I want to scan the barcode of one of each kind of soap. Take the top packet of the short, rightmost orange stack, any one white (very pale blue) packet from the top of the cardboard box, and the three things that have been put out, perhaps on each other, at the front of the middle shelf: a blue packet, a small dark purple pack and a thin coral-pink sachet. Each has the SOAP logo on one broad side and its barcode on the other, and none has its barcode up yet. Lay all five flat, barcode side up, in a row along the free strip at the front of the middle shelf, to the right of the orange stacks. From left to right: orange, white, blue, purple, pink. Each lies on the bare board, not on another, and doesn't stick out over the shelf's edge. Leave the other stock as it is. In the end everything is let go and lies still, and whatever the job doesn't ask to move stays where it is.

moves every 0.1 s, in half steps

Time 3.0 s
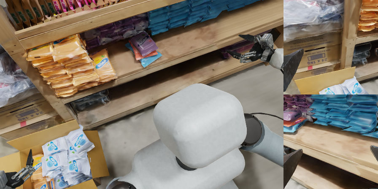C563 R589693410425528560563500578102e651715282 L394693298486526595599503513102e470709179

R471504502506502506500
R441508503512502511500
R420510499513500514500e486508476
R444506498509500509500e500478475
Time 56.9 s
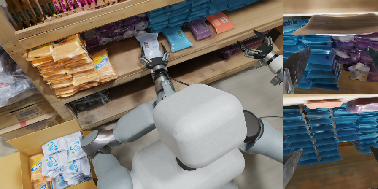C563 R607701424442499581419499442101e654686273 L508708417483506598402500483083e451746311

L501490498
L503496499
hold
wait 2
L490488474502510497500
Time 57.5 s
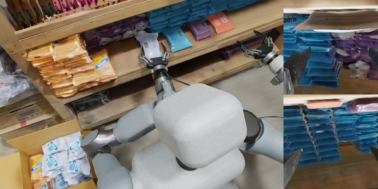C563 R607701424442499581419499442101e654686273 L508707416484505599401500484083e449746310

L479480447504518493500
L471472433507518492500
L476476432508522491500
L476480432508524491500
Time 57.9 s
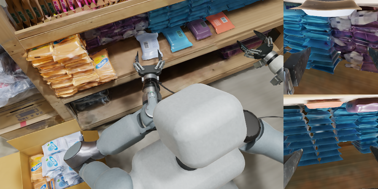C563 R607701424442499581419499442101e654686273 L503703404499501600400506499083e434744296

L474482435507520492500
L476484436509522491505
L473486434512524491505
L471492445508518493500
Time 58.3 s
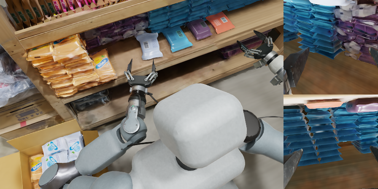C563 R607701424442499581419499442101e654686273 L498701392516493599402511516087e417737273

L471492445511518492500
L468492438512522491500
L467502449508518493500
L468498450511516492500e480434388
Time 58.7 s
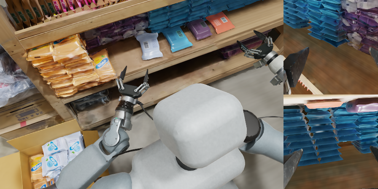C563 R607701424442499581419499442101e654686273 L492699380530483594407515532088e408723248

L465500444512518491500e487422387
L460506448508516493500
L475506475489516455500
L489506496467520415500
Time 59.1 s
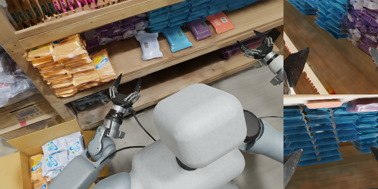C563 R607701424442499581419499442101e654686273 L487699373536476590419541543088e406711233

L500500500464524404500
L500496500466524405500e514526487
L500498500466522405500e519532486
L497498501464522404500
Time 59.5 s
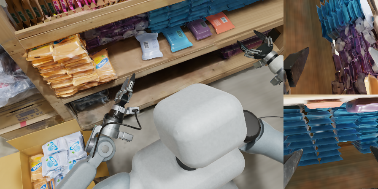C563 R607701424442499581419499442101e654686273 L487700373535475590478592534088e409716231

L498498499464524404500
L498496499464524404500
L500498500464524404500e525538484
L500496500466522405500e532546484
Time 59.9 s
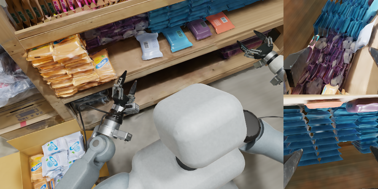C563 R607701424442499581419499442101e654686273 L488699372533476591550586505088e412720229

L497498501464522404500
L498500499464524404500
L478494494488506436500
L459490491509484468500e541538472
